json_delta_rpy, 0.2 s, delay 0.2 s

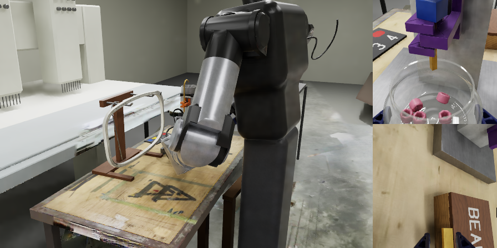R 231 -272 56, 36 76 -54, 68 18 71, 23. L 288 -34 36, 45 -87 -22, -89 -46 0, 72. Camera -344 993 497, 49 -82 -30, -86 -52 0

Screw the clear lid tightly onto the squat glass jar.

{"right": {"grip": 0.23}, "left": {"position": {"x": -3.1, "y": 7.6, "z": 0.4}, "grip": 0.30}}
